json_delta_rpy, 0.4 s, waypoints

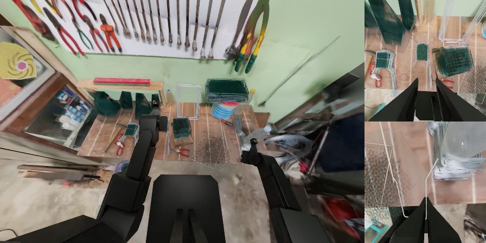R 374 -339 52, 34 6 -94, -16 -98 -11, 1. L 495 149 227, 44 1 -90, 2 -100 0, 36. Base. Camera 218 23 733, 50 1 -86, 1 -100 -1

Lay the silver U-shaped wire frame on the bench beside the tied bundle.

{"right": {"position": {"x": 7.1, "y": 40.1, "z": 46.5}, "rotation": {"roll": 2.1, "pitch": 0.8, "yaw": -0.5}, "grip": 0.00}, "left": {"position": {"x": 13.3, "y": -20.2, "z": -1.9}, "rotation": {"roll": -0.9, "pitch": 1.4, "yaw": 1.4}}}
